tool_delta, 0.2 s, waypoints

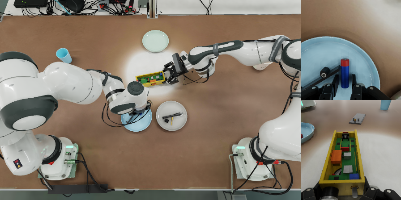R 65 1036 546, -83 54 -16, -20 0 98, 71. L -71 1037 310, 0 100 0, 91 0 42, 29. Camera 1055, -1 94 35, 100 1 0

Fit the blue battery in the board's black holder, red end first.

R492500505500500500459 L500499500500500500497
